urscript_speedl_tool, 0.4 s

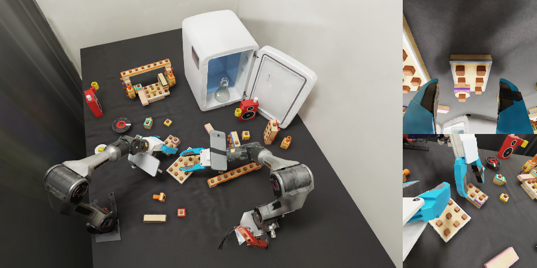R -63 934 415, -90 42 10, 0 -23 97, 46. L -149 990 528, 30 87 40, -81 1 59, 89. Camera 1030, 1 86 51, 100 -1 0

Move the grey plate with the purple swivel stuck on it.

speedl(in_tool([0.000, 0.000, 0.000, 0.00, 0.00, 0.00]), a=5) # right
rq_move(169) # right
speedl(in_tool([0.011, 0.004, 0.038, 0.00, 0.00, 0.00]), a=5) # left
rq_move(84) # left
